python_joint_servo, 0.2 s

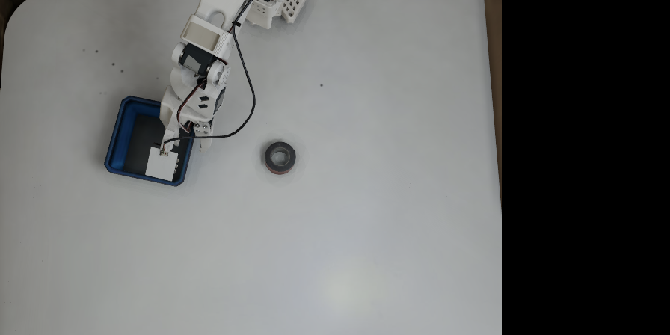R joints 30 -1 21 43 108, 221 -121 65, 36 -23 -91, -28 -95 13, 27. Camera 385 -35 723, -19 -1 -98, 3 100 -1
arm.servo_j([0.526, -0.011, 0.375, 0.748, 1.885])
arm.gripper.move(0.027)

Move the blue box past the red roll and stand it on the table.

arm.servo_j([0.530, 0.126, 0.374, 0.658, 1.890])
